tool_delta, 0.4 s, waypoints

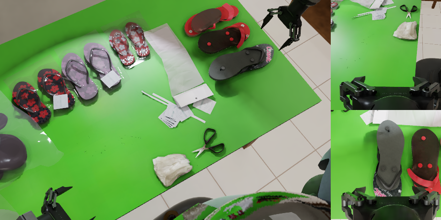R 366 850 611, -32 93 -18, -48 0 87, 101. L -225 840 67, 41 80 44, 67 7 -74, 103. Camera 958, 0 93 38, 100 0 0

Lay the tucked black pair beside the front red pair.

R502500497500500500502 L500500500500500500499
